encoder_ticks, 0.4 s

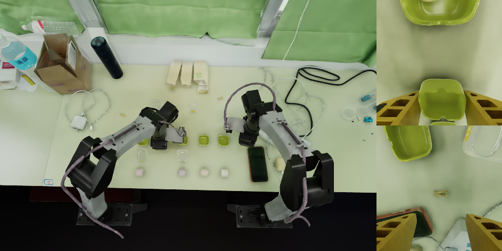R joints 11 104 71 -58 1 -66, 316 -252 67, 0 -1 -100, 97 -22 0, 54. L joints -35 117 78 -52 0 55, 303 101 21, 0 1 -100, -100 0 0, 43. Camera 70 -26 903, 32 1 -95, 1 -100 -1
2168,3232,2859,1391,2058,1293,54,1653,3377,2939,1460,2049,2676,43

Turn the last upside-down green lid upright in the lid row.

2170,3258,2811,1459,2058,1295,53,1653,3377,2939,1460,2049,2676,29
